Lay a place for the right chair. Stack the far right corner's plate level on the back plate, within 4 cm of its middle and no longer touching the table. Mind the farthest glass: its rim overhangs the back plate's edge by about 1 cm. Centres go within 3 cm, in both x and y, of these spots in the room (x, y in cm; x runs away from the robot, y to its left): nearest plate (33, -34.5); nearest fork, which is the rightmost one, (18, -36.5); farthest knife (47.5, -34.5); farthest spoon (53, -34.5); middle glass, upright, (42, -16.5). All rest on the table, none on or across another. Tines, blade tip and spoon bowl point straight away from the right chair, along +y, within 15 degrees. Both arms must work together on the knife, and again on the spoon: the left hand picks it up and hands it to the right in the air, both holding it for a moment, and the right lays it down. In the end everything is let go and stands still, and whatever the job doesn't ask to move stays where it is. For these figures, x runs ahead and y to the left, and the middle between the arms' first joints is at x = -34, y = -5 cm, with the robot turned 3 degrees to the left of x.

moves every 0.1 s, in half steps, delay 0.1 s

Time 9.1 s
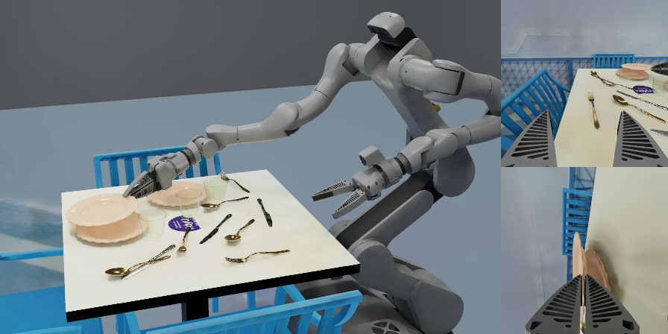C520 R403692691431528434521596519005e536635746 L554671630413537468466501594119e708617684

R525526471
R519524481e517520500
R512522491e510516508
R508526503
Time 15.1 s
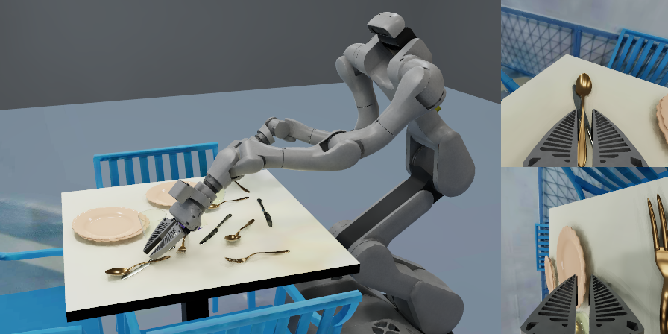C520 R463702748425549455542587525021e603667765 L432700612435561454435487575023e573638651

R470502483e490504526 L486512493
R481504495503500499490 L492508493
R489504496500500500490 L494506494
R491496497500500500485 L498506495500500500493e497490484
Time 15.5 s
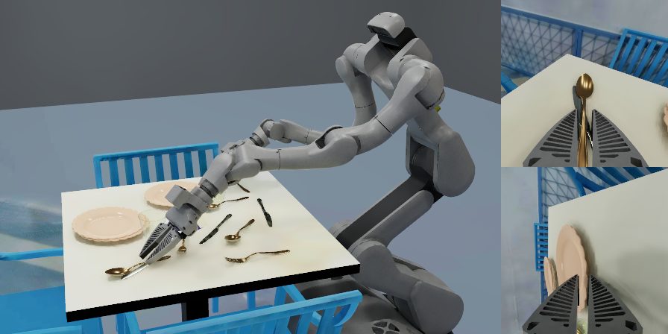C520 R459702746425549455542587525008e601668769 L430702612435560454435487575022e570634649

R494494498500500500491e502502518 L497506497500500500493e497492484
R496492501500500500494e505502523 L502506488500500500480
R498498506502500501494 L500506494500500500485
R498500516502500501494 L501506498500500500495
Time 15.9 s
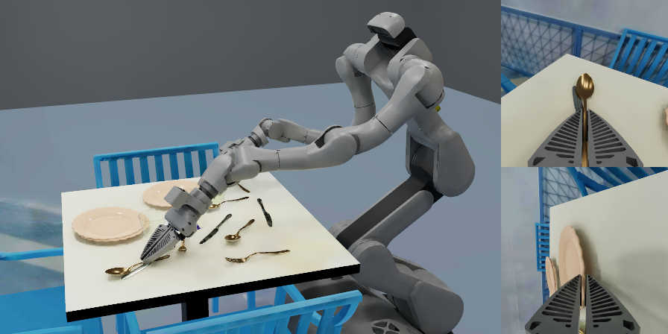C520 R458701746425549455542587525006e601668771 L429702611435560454435487575006e570633648

R497502526 L500504500500500500495
R495504543 L501500503500500500495
R496506547 L501494503
R494506551 L501482503e506502489
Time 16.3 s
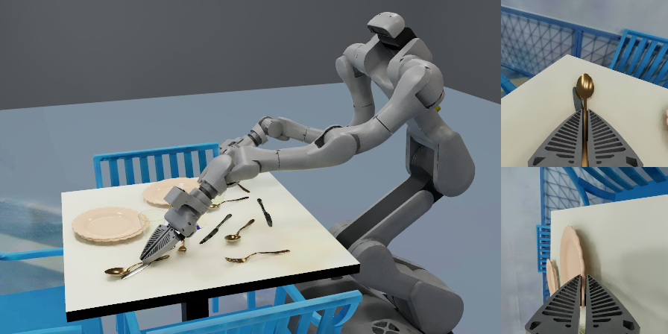C520 R457701754425548455542588525006e600668776 L429701611435560454435486575005e570633647

R493506549e492498546 L503474503e507504488
R494506540501500498514e493498542 L505476491
R496508535 L506484496
R498510523503500499516 L504496501
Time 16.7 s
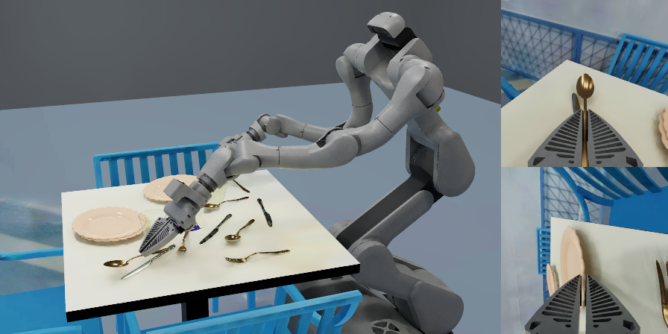C520 R456701760425549455542587525019e598668781 L429695611435560454435487575005e570633646

R501510509500500500506 L504502501
R509508505 L504506501
R515510512 L504506501
R524502515 L504508501
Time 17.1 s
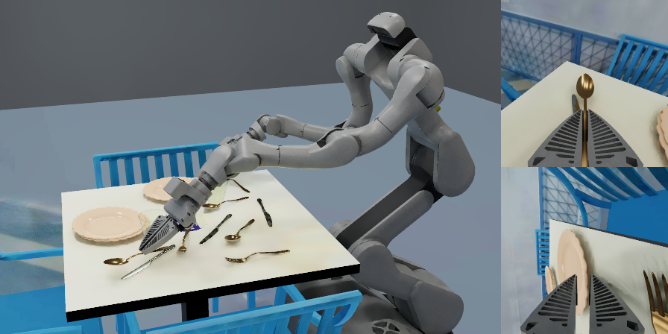C520 R457702762425549455542587525022e600668783 L429695611435560454435487575005e571634646

R531494520 L504508501
R534476519e533494527 L502506501
R532460518e531492532 L502504501e500494489
R522458516 Le500494489
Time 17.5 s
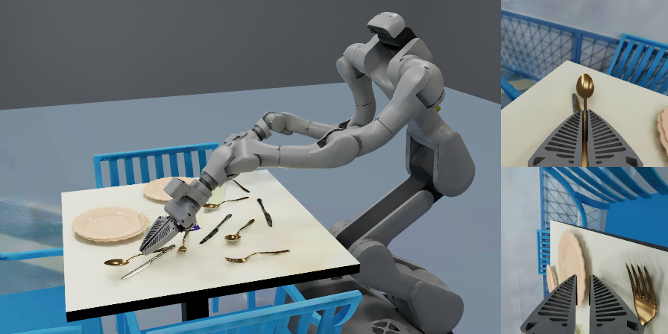C520 R463696765425548454542587524022e604667786 L430697612435561454435487575005e571634646

R512466513 L500496487
R506482506 L497496497
R502494505e508496513 L496496505
R501500504e506496513 L497496503
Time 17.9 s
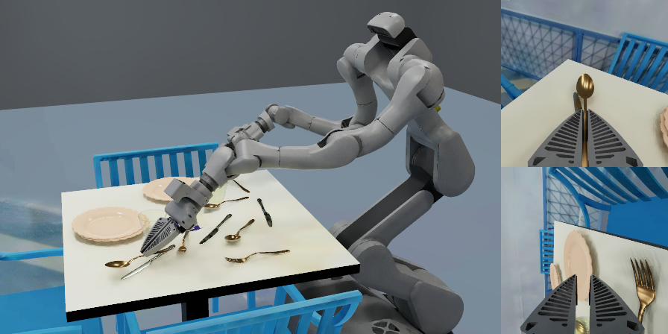C520 R465692766425549455542587525022e606667789 L430696610435560453435487575005e571633645

hold
hold
hold
hold
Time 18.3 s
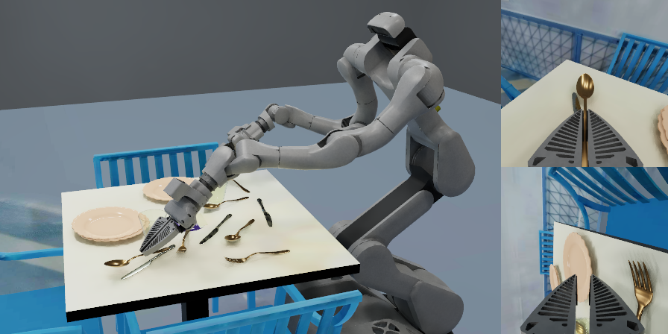C520 R465693767425549455542587525022e606666790 L430696611435560454435487575005e571634645

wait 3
R498494489504498501500 L502494511497502501495
R497488480508494503500 L505488521493506502495
R490478462514488503506e483496530 L517484542489510502495
R486466446518484504506e472494541 L525478556482512504495
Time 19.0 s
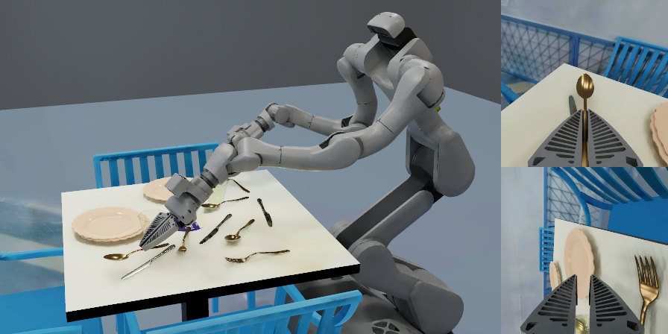C520 R465691761427550454540586530025e604666792 L430691615432556453438489577005e574638646

R481450429525478507506 L532468577476516506495
R479440416529474508500 L536462589474520508495
R472432411530472511505e413482552 L538458595472520507495
R469428410529472513500e399472561 L539456593469520508495
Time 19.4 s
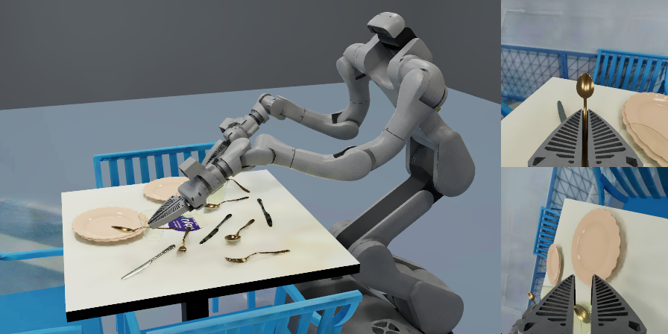C520 R462681741435557450528579554031e590663800 L435679635421541454450502587005e584649650

R470430413532472512505 L537458596469520508495
R470426413532472512500 L538462595469520508495e549540522
R466420411531474513505e353396589 L537468596469522508495e549536522
R461422420533474514500e344368580 L539478610469524508495
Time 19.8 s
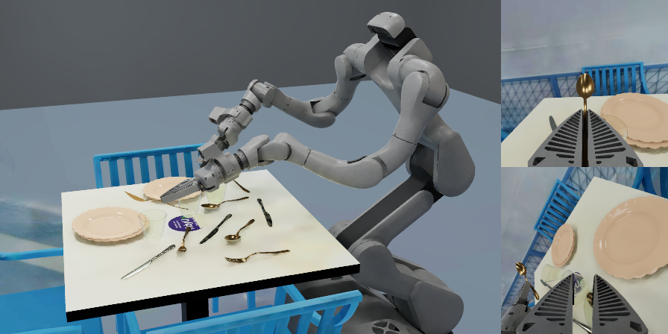C520 R461672722442564449513569571036e570653810 L441669653413526458461517591005e591655652

R454416426533476516500 L539488610467522509495
R446406432530476517500 L537490605466522511495
R445400440524480517500 L537492603468522512495
R446402442519484518500e391376478 L536490600466522511495e527514501
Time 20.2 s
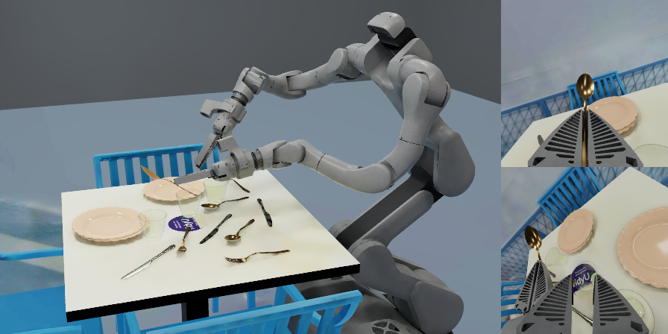C520 R459665705450573453494552585037e543628815 L449665679405508471476538589005e598658652

R452410457514490516500e423402478 L531492586471520509495e521512506
R454416469508492513500e446428478 L527498580476518506495
R467438486502498511500 L519498554483512505495
R483468494500500506500 L511500534488506504495
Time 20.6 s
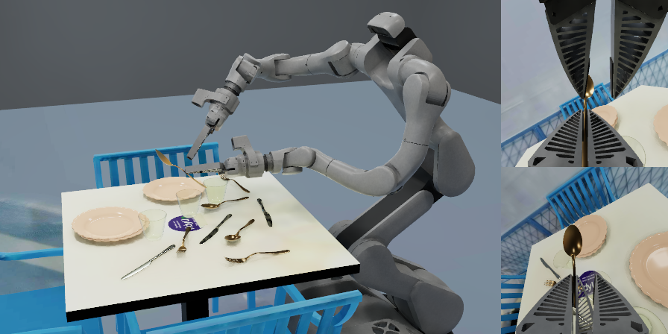C520 R454655699448572454487546588037e533617812 L453665692402501480483549585005e600660652

R494490500 L503496514495502502495
R493494502e498484506
R493494502e498484506
R491482501
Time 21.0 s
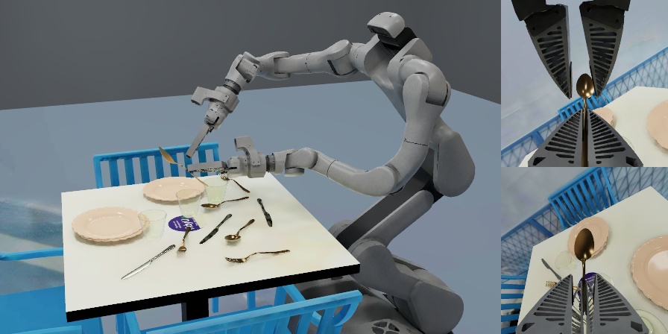C520 R453655699448572454487546588037e532615812 L454665695402499481483551584005e600660652

R498494499
hold
hold
hold
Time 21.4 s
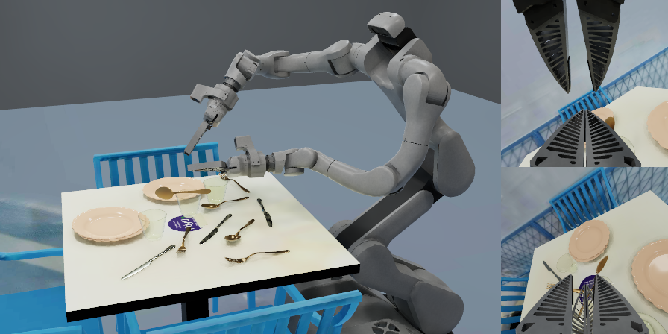C520 R453654699447572454487546588037e532615812 L454664694402499481483551584000e600660652

hold
hold
hold
hold
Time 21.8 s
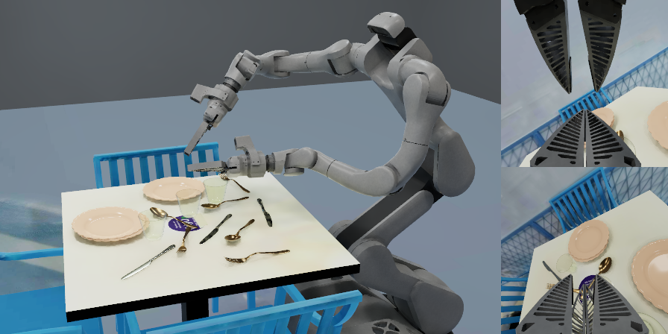C520 R453654699447571454487546588037e532614812 L454664694402499481483551584000e600660652

hold
hold
hold
L499502496501504496514
L499506491505506493507
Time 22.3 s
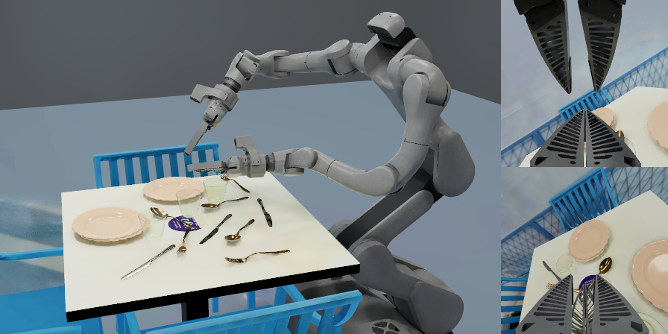C520 R453654699447572454487546588037e532614812 L454664694402500483485551585005e601659650

L501516479510512484508
L503522475513518477500
L504526465517524472508
L503530461519528466507
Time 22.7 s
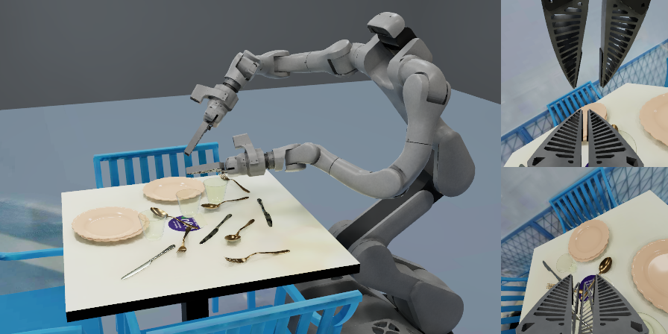C520 R453654699447572454487546588037e532614812 L453668690401516495502543590010e603657641

L502528454519530466508
L502526454519530466506
L502526452519530464508
L500526453519530464506
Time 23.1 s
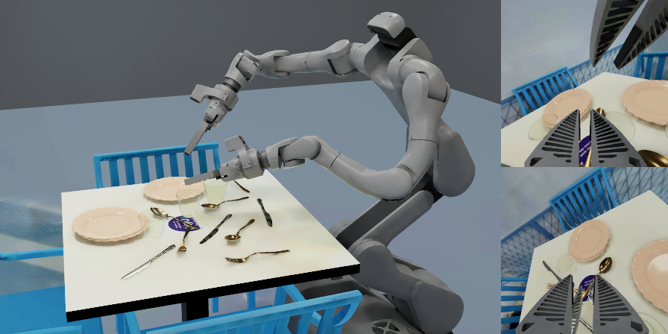C520 R453654699447572454487546588037e532614812 L454673683410539521532524592020e603648625

L497530450517528466507
L494532447516526467505
L488540457517522472506
L483548470514518478500
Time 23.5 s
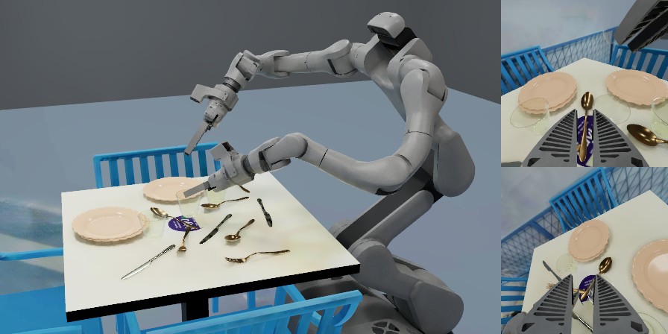C520 R453654699447572454487546588037e532614812 L454684676430555546554500584029e596635616

L483552489510512484500
L482548498505508491500
L485538507504504495500
L487528506
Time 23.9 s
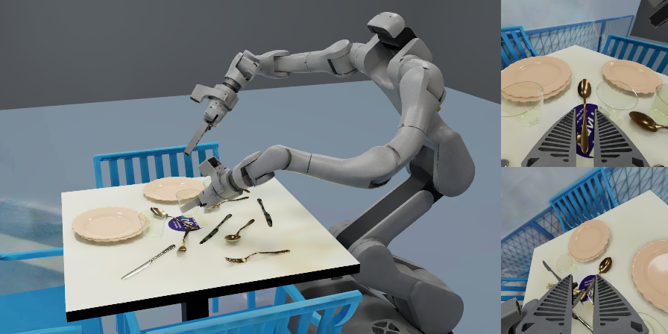C520 R453654699447572454487546588037e532614812 L452693676436558551558493581029e590631616

L494514506
L499506502
hold
hold
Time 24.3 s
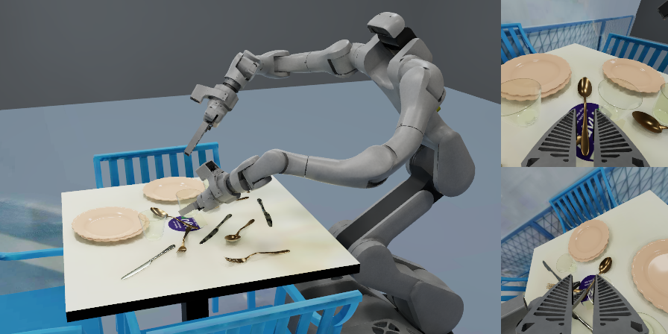C520 R453654699447572454487546588037e532614812 L451694677436557551558493581029e588631617

hold
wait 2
L501504498
hold
hold
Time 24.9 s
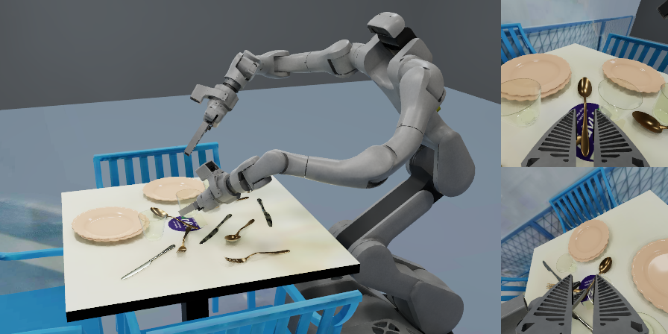C520 R453654699447572454487546588037e532614812 L451694676436557551558493581029e588631618

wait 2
L494506504
L491512507
L481518517499502502495
L471522521497502501495
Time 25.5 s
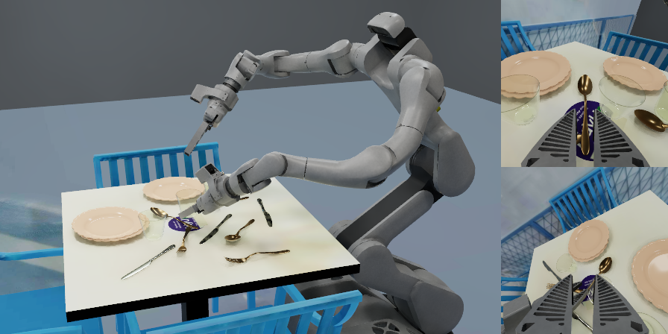C520 R453654699447572454487546588037e532614812 L450699678436558551559493581026e586631620

L472520524
L473514522
L481510517
L484504515
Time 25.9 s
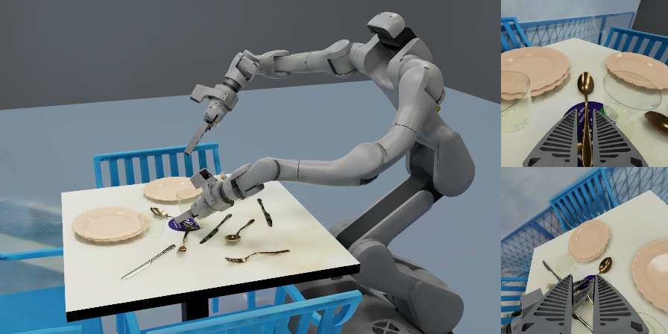C520 R453654699447572454487546588037e532614812 L446703681437558551559493581024e582631624

L488500510
L491498507
L495500507499500502492
L496502505499500502492
